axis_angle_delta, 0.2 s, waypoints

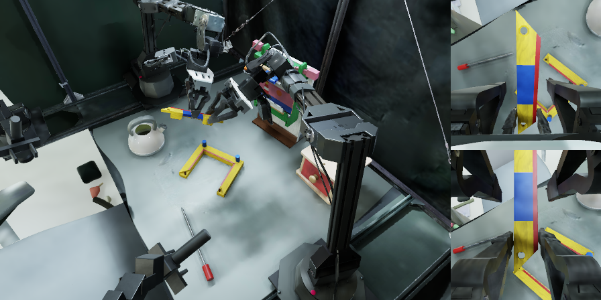R -24 -11 245, -78 14 -61, 38 88 -28, 26. L -62 11 271, -42 -11 -90, 36 89 -28, 48. Camera -311 -529 794, 35 55 -76, 84 -55 -1

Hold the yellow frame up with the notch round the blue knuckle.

right rotation: -0.90 0.20 -0.39 0.1; gripper: 0.0
left position: 0.1 -0.1 -0.4; rotation: 0.57 0.05 0.82 0.2; gripper: 4.9
